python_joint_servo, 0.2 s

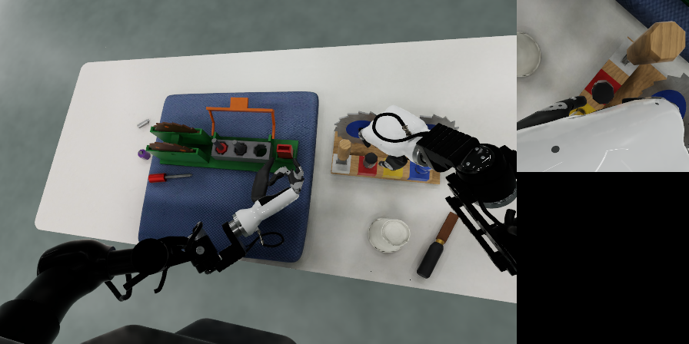R joints 51 -42 21 77 -119 18 17, 437 -223 111, -17 21 -96, 78 63 0, 38, tips -36 118 222, -30 170 204, -40 120 159, -60 125 150, -80 130 142. L joints -30 6 -9 -81 -124 -25 14, 408 -33 115, 94 1 -34, 1 -100 0, 41, tips 36 116 225, 31 173 207, 41 123 159, 61 128 151, 82 135 145. Camera 228 -136 745, 22 23 -95, 14 -97 -20
right.servo_j([0.897, -0.734, 0.374, 1.347, -2.083, 0.319, 0.302])
right.gripper.move(0.038)
right.move_thumb(-0.036, 0.118, 0.222)
right.move_index(-0.030, 0.170, 0.204)
right.move_middle(-0.040, 0.120, 0.159)
right.move_ring(-0.060, 0.125, 0.150)
right.move_little(-0.080, 0.130, 0.142)
left.servo_j([-0.518, 0.111, -0.153, -1.417, -2.167, -0.429, 0.237])
left.gripper.move(0.041)
left.move_thumb(0.036, 0.116, 0.225)
left.move_index(0.031, 0.173, 0.207)
left.move_middle(0.041, 0.123, 0.159)
left.move_ring(0.061, 0.128, 0.151)
left.move_little(0.082, 0.135, 0.145)

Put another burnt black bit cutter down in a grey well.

right.servo_j([0.892, -0.726, 0.371, 1.345, -2.088, 0.308, 0.292])
right.gripper.move(0.044)
right.move_index(-0.030, 0.169, 0.205)
left.gripper.move(0.046)
left.move_thumb(0.036, 0.117, 0.224)
left.move_index(0.031, 0.173, 0.208)
